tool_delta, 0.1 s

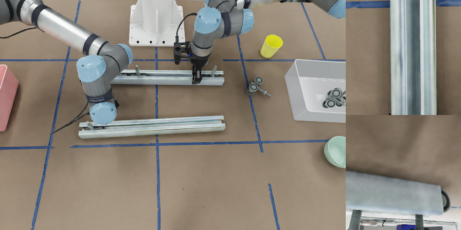R -264 746 541, -30 45 84, -94 2 -34, 17. L 134 789 550, 0 100 0, -2 0 100, 54. Camera 814, 5 91 42, 100 -5 0

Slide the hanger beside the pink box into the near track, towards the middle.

R503489497500500500483 L500500500500500500460
